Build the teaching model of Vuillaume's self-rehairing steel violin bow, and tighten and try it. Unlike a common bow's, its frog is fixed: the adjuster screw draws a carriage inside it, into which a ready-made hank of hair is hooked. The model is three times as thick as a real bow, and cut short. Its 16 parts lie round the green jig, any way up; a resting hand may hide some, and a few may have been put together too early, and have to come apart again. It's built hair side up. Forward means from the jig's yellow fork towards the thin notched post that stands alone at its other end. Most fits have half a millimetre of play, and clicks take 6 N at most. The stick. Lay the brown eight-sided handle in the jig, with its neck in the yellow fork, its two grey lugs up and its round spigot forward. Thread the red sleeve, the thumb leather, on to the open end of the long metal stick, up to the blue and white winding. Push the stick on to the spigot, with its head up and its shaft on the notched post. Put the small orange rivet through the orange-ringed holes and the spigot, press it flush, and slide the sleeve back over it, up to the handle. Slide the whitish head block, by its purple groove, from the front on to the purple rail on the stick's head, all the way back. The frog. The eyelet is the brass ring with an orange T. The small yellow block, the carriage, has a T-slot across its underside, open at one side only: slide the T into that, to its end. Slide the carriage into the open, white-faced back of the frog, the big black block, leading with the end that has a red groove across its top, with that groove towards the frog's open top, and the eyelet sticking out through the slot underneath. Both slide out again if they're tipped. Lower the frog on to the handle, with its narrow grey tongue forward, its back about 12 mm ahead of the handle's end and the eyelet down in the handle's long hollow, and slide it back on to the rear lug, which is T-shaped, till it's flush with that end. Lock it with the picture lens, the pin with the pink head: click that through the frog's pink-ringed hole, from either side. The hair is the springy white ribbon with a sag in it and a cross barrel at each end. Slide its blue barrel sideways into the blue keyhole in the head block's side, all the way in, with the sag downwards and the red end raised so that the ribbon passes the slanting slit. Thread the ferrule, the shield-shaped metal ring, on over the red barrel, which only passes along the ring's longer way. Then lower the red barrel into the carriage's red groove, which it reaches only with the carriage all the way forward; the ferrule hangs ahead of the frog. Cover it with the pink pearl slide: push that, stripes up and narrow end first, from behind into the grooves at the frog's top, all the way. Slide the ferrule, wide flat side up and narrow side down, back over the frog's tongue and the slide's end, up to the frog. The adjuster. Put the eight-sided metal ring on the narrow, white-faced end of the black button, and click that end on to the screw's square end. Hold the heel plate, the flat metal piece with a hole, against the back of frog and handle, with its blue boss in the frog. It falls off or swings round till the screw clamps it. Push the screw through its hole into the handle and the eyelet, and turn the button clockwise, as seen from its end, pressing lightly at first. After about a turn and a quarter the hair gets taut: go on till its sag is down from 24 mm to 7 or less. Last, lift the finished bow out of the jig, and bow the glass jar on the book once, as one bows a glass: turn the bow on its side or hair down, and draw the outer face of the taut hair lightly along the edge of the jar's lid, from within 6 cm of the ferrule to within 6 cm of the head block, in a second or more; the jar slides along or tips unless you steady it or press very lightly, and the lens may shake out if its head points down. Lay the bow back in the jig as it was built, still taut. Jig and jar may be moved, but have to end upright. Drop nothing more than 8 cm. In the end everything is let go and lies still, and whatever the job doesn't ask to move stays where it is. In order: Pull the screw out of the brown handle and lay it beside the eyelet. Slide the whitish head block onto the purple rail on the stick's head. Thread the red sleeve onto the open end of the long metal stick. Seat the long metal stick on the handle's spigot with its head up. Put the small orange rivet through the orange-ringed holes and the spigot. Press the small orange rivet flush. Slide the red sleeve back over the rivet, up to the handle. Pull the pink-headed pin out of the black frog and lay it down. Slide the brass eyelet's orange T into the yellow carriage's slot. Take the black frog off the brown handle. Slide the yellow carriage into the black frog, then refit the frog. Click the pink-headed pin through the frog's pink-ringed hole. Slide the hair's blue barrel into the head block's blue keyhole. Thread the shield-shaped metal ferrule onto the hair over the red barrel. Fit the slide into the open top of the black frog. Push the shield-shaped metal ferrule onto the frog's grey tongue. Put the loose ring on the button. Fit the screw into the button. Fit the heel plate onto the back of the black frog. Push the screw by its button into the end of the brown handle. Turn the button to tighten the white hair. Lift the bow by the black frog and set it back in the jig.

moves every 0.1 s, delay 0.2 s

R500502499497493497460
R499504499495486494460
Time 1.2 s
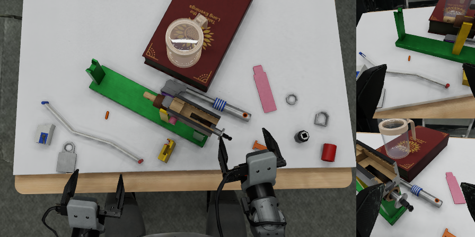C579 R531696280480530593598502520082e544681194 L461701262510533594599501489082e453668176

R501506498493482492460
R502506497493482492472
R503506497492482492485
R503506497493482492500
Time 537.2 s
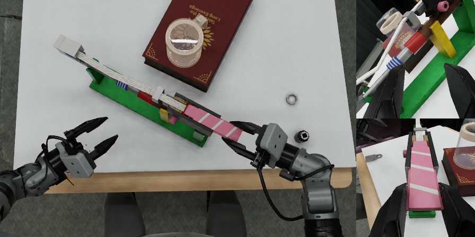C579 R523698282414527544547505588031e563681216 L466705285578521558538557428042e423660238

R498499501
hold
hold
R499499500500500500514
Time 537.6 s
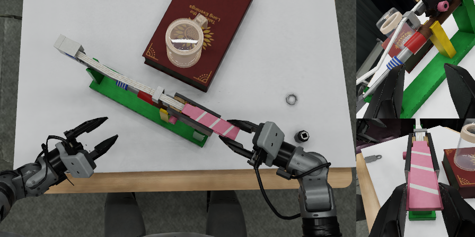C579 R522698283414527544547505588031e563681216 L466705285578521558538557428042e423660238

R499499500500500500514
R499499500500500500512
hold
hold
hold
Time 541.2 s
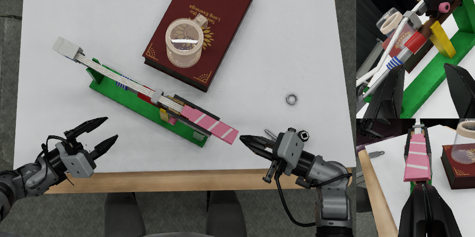C579 R531697278414526543546505589000e565679213 L466705285578521558538557428042e423660238

hold
hold
hold
R498500498
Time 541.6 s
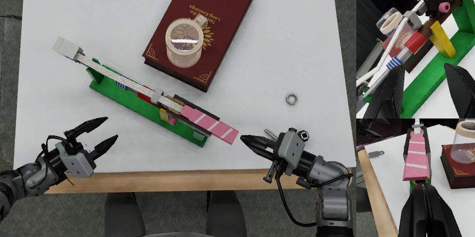C579 R531697278414526544546505588000e565679212 L466705285578521558538557428042e423660238

R494500498
R492499498
R491500500
R491501501
R490502502
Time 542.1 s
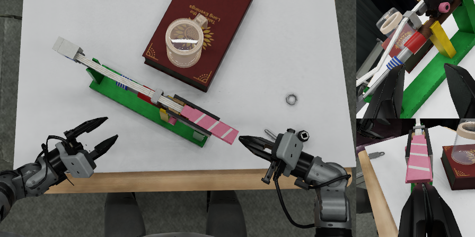C579 R529697278414526544546505588000e565679212 L466705285578521558538557428042e423660238

R491501502
R491501502
R491500503
R490500504
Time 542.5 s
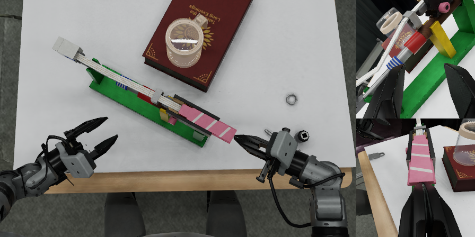C579 R527697279414526544547505588000e564679213 L466705285578521558538557428042e423660238

R492500503
R492500502
R491500503
R490500503
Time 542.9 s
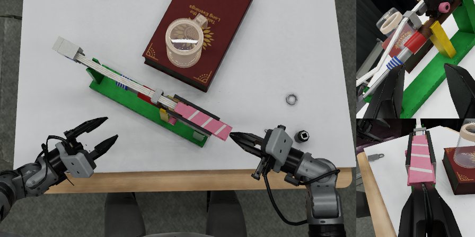C579 R525697280414526544547505588000e564680214 L466705285578521558538557428042e423660238

R491500502
R491500502
R491500503
R490500504
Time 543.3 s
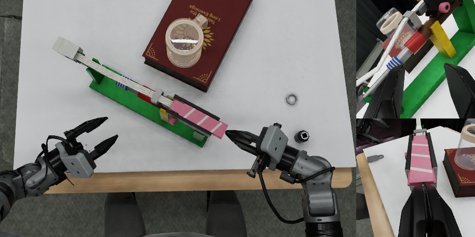C579 R523697281414526544547505588000e563681215 L466705285578521558538557428042e423660238

R492500503
R491500502
R490500503
R489500503
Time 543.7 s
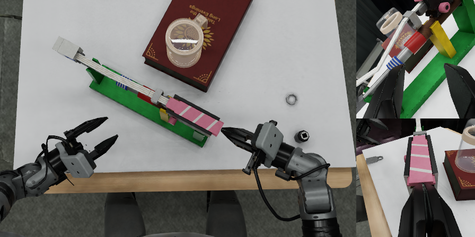C579 R521697282414527544547506588000e562681216 L466705285578521558538557428042e423660238

R491500502
R494500501
R496499500
R497499500
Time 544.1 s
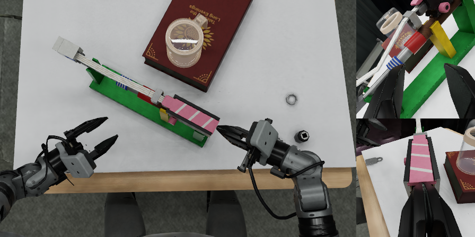C579 R519697283414527544547506588000e562682217 L466705285578521558538557428042e423660238

R497499500
R497500500
R497500500
R497500500
R497500500
R497500500
R498499500
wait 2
